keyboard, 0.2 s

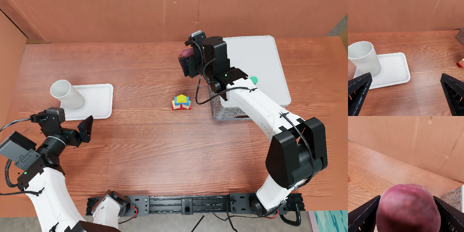R 44 581 450, -42 52 75, 88 2 48, 74. L -344 581 211, 17 42 89, 98 -4 -17, 100. Camera 784, -2 94 35, 100 3 0

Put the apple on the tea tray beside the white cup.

R> a24 f5 s9 i1 q2 x4 L> d17 r10 s13 e4 l1
